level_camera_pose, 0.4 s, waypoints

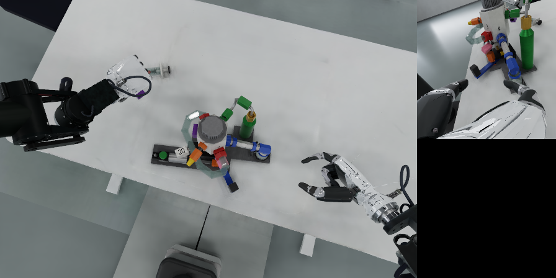R 199 631 101, -93 33 16, 26 28 92, 50, tips -1 94 197, -1 172 206, -11 117 143, -31 122 144, -48 129 144. L -207 694 338, -15 97 16, 75 1 66, 23, tips 26 104 197, 28 159 206, 31 119 145, 50 121 142, 66 128 140. Camera 760, -2 96 27, 100 2 0
R550658275407533516526528592050t500500500i500500500m500500500r500500500l500500500 L448673334485597516575501566023t500500500i500500500m500500500r500500500l500500500

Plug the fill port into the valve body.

R550658275407533516526528592054t500501500 L449672333490598514574498567000
